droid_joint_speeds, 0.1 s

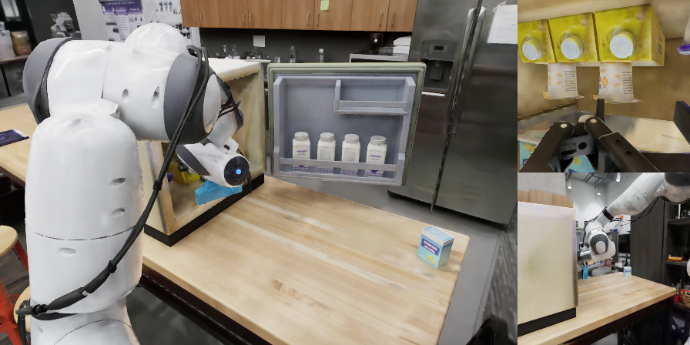R joints -24 13 47 -123 118 144 -143, 616 331 200, 52 81 -26, -84 54 2, 66. Camera -130 -322 622, 78 44 -44, 47 -88 -4

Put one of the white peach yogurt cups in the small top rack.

[0.19, 0.13, -0.11, 0.17, -0.01, 0.09, 0.01, 0.25]
